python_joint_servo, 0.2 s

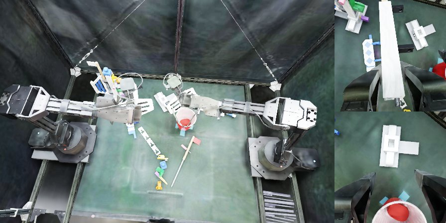R joints -17 13 7 -27 39 47, 215 8 140, 42 38 -82, 68 -73 1, 60. L joints 0 -4 12 34 89 -110, 125 167 239, 56 10 -83, 28 -96 8, 25. Camera -229 14 984, 42 2 -91, 8 -100 1
right.servo_j([-0.291, 0.221, 0.122, -0.478, 0.687, 0.828])
right.gripper.move(0.060)
left.servo_j([-0.008, -0.072, 0.207, 0.596, 1.554, -1.917])
left.gripper.move(0.025)

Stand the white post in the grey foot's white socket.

left.servo_j([0.146, -0.090, 0.224, 0.496, 1.476, -1.819])
left.gripper.move(0.000)
